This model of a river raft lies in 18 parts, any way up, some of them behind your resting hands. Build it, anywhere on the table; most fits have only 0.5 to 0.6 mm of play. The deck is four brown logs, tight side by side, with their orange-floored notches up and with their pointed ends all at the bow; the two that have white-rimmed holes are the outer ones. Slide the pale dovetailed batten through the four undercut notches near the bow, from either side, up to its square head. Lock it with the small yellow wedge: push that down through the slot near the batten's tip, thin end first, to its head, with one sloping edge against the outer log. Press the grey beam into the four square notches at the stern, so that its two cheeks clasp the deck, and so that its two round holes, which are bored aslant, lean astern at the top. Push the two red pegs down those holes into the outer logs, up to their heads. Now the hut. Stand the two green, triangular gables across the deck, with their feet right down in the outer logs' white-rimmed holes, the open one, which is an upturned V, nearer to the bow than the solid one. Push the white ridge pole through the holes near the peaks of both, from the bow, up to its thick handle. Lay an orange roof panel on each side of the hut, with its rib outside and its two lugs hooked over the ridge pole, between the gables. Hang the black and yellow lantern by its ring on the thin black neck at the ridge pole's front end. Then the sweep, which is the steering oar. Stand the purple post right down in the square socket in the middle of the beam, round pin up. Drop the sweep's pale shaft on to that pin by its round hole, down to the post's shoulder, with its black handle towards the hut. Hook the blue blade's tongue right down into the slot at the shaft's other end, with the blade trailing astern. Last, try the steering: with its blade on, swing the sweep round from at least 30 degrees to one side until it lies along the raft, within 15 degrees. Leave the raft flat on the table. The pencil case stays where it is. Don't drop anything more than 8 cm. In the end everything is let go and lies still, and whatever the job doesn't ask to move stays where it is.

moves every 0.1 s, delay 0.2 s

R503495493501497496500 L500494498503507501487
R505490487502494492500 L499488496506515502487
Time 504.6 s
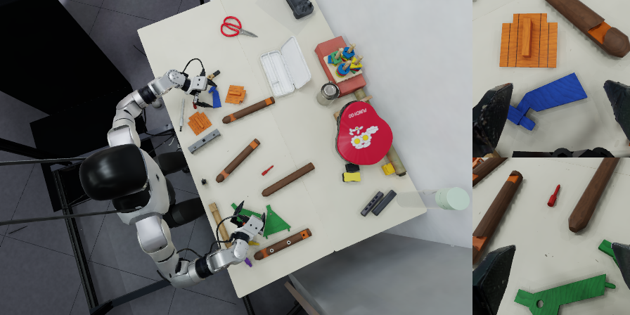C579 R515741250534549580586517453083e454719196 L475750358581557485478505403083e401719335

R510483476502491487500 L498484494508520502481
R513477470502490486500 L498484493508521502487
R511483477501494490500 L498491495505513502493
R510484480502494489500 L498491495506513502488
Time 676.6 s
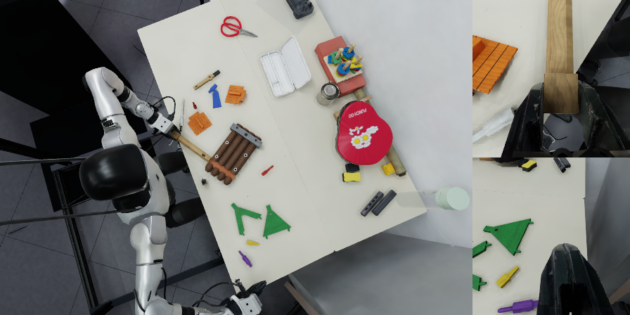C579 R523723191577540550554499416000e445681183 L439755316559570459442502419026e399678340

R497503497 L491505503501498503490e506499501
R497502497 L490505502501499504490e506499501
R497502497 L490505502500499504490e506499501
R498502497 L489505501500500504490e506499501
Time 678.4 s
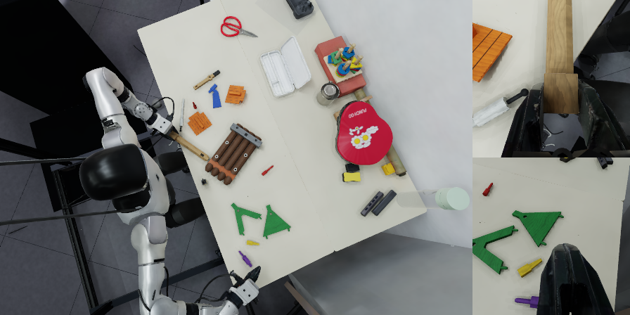C579 R517728203560544566575496434000e448683184 L437756317558571461444500417026e399678340

R490509542498485500500
R489510542498485501500
R487511543498485501500
R490508529499490501500e504504501
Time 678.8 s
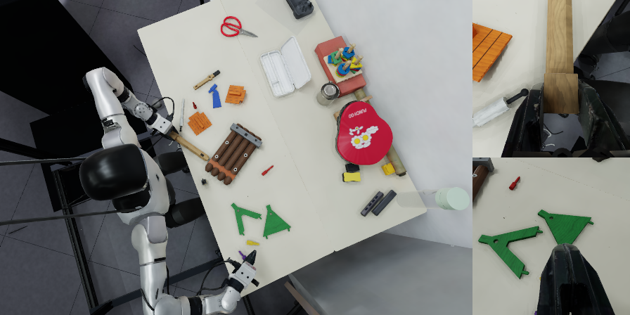C579 R514731218547546575586495449000e450683184 L437756317558571461444500417026e399678340

R489509529499491501500e503506500
R490510532498490501500
R487512541498487502500
R489511527498491503500
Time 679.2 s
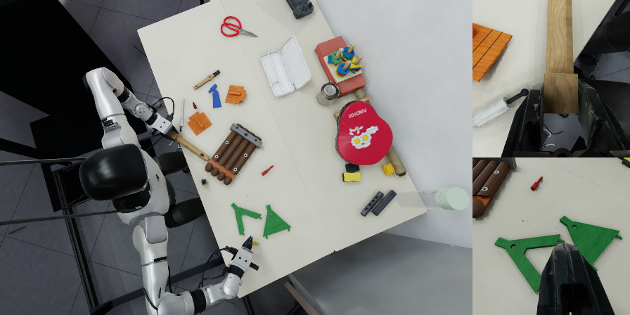C579 R511733229538546580591494460000e452684185 L437756317558571461444500417026e399678340

R487513526497491503500
R487513531497490502500
R486512540498487502500
R488512526497492503500
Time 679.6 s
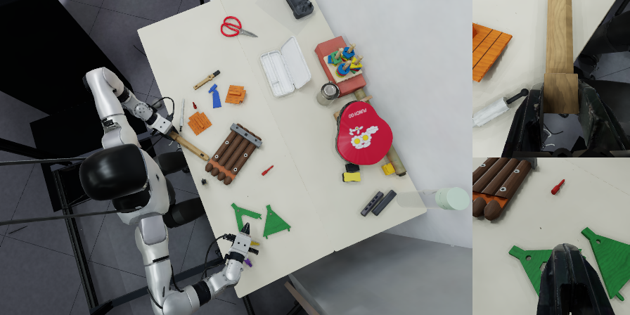C579 R508735240528548583596493471000e455687186 L437756317558571461444500417026e399678340

R487513526496491503500
R487511531497490501500
R487511541498487501500
R488511525497491501500
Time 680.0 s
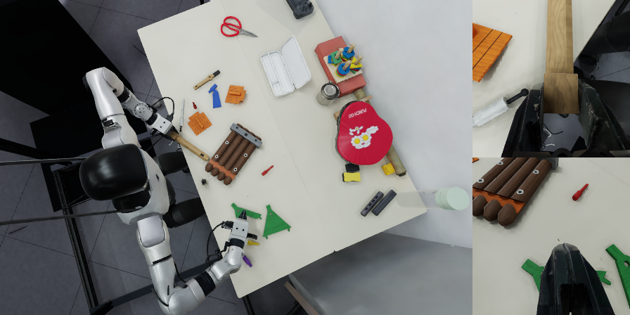C579 R505738251518549585598494482000e458693187 L437756317558571461444500417026e399678340

R488511525496490501500
R488509530496488501500
R487509540497485500500
R488509525497490501500
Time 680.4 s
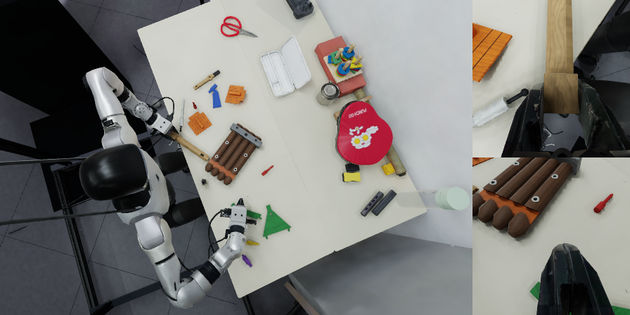C579 R502742262508550586600495494000e463700190 L437756317558571461444500417026e399678340

R488510524496489501500
R490508530497487500500
R489508538498485499500
R489510532496485500500
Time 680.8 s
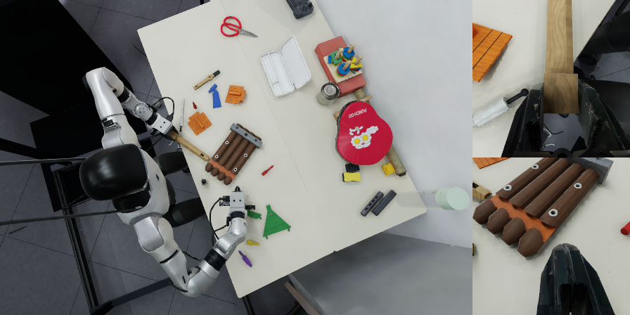C579 R498744273495552585600496508000e469706197 L437756317558571461444500417026e399678340

R490509527496486500500
R492507522497487499500
R493505518498489499500
R496501512499493498500
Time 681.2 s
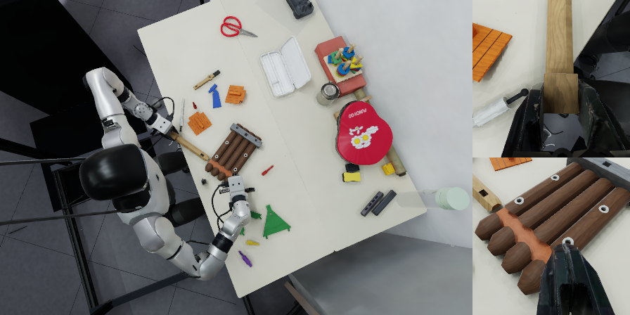C579 R495748284481554582597498524000e475711206 L437756317558571461444500417026e399678340

R497498511499493498500
R498497511499492498500
R497496513500491498500
R497497511500492499500
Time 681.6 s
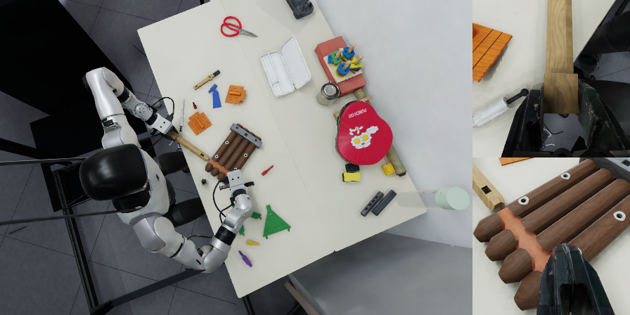C579 R493750287475556579595499532000e477712210 L437756317558571461444500417026e399678340

R497497510500492498500
R498496511500492498500
R498496510501492498500
R499495508501495498500
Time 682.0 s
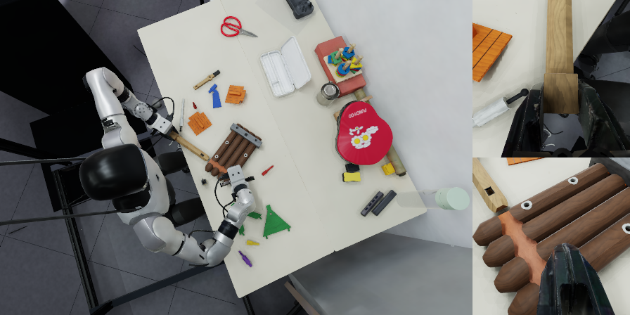C579 R492751290468557576592500539000e479713215 L437756317558571461444500417026e399678340

R500494505501497498500
R500493504501498498500
R500493504501498498500
R500493504501498498500
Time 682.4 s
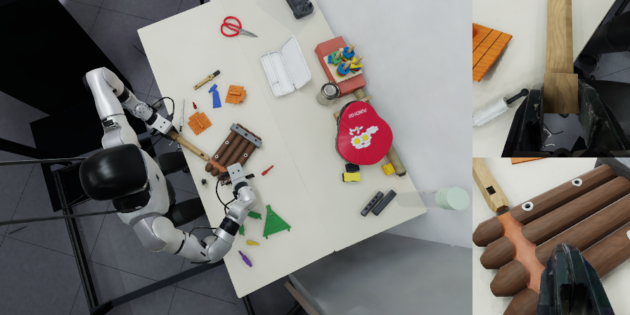C579 R492752291466557575591500541000e479713217 L437756317558571461444500417026e399678340

R500493504501498498500
R500494503
R499496502
R500498501
hold
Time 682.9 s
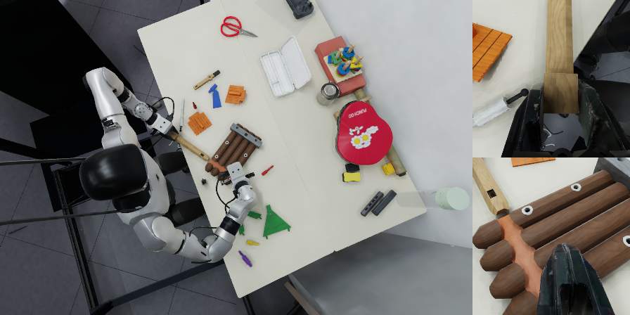C579 R492750292465557575590499543000e480713217 L437756317558571461444500417026e399678340

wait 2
L500499501500501500490
L501499501499502500490
L504499500
L508499498
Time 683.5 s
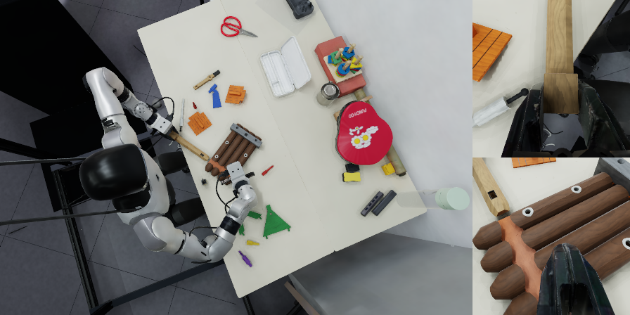C579 R492750292465557575590498543000e480712217 L436756317557572460443500418026e399678340

L510499496
L510499493
L510499493
L511500493
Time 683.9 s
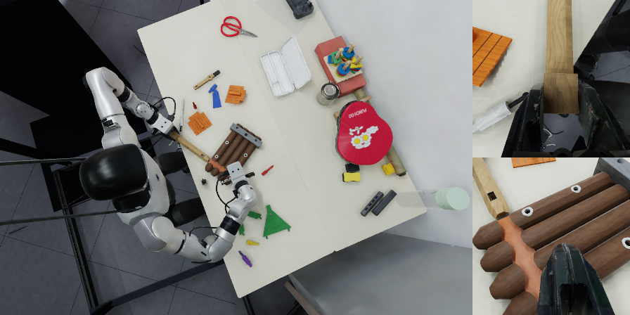C579 R492750292465557575590498543000e480712217 L438756316557572459442500419026e399678340

L511500493
L510500494
L507500496
L507500496
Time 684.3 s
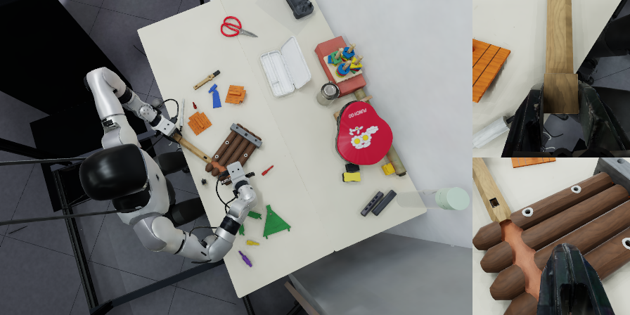C579 R492750292465557575590498543000e480712217 L441756314557571459442500419026e399679340

L508500495
L507500495
L505500497
L503500498
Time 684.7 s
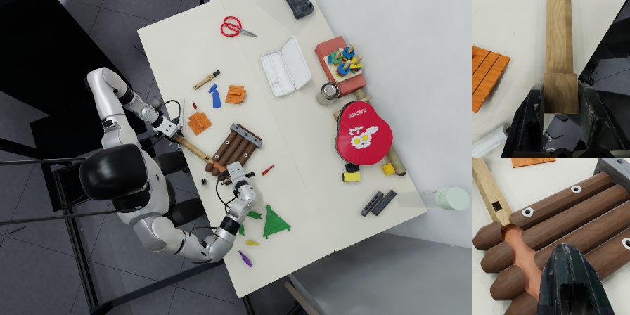C579 R492750292465557575590498543000e480712217 L443756313557571459442500419026e399679340

L503500499
L503500499
L503500499
L502500499
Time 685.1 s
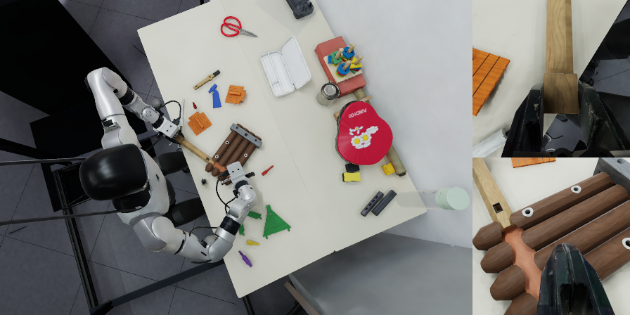C579 R492750292465557575590498543000e480712217 L443756313557571459442500419026e399679340

hold
hold
hold
R498506501
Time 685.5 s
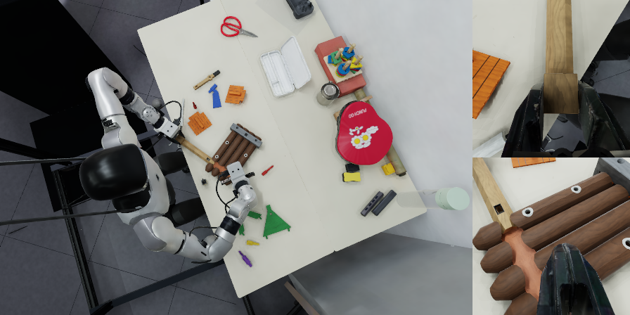C579 R492750292465557575590498543000e480713217 L443756312557571459442500419026e399680340

R497512502 L499500500
R497514501
R498514500
R499512499 L504500497
R499513500 L508500495
